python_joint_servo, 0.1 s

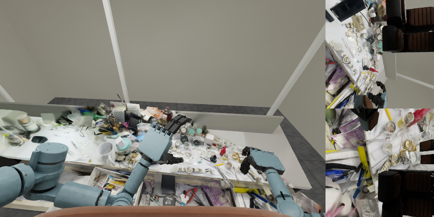R joints 119 -44 0 93 -46 -77 -58, 411 -432 80, -12 13 -99, -73 66 17, 101, tips -76 -56 119, -104 -169 115, -81 -184 110, -14 -81 61, 5 -92 52. L joints -138 -101 17 74 76 -75 50, 396 -64 284, 25 -56 -79, 90 -18 41, 146, tips -80 47 121, -117 209 88, -92 222 83, -12 83 62, 8 92 53. Torso joints 299. Base. Camera 57 0 750, 78 1 -63, 1 -100 -1
right.servo_j([2.071, -0.767, -0.008, 1.631, -0.806, -1.347, -1.020])
right.gripper.move(0.101)
right.move_thumb(-0.076, -0.056, 0.119)
right.move_index(-0.104, -0.169, 0.115)
right.move_middle(-0.081, -0.184, 0.110)
right.move_ring(-0.014, -0.081, 0.061)
right.move_little(0.005, -0.092, 0.052)
left.servo_j([-2.411, -1.758, 0.300, 1.294, 1.321, -1.318, 0.867])
left.gripper.move(0.146)
left.move_thumb(-0.080, 0.047, 0.121)
left.move_index(-0.117, 0.209, 0.088)
left.move_middle(-0.092, 0.222, 0.083)
left.move_ring(-0.012, 0.083, 0.062)
left.move_little(0.008, 0.092, 0.053)
torso.move(0.299)
base.move(0.000, 0.000, 0.000)

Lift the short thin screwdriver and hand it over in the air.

right.servo_j([2.043, -0.837, 0.022, 1.620, -0.808, -1.372, -1.125])
right.gripper.move(0.102)
right.move_ring(-0.014, -0.081, 0.062)
right.move_little(0.005, -0.092, 0.053)
left.gripper.move(0.147)
left.move_thumb(-0.081, 0.047, 0.121)
left.move_index(-0.118, 0.209, 0.088)
left.move_ring(-0.012, 0.082, 0.061)
base.move(0.000, 0.000, 0.001)
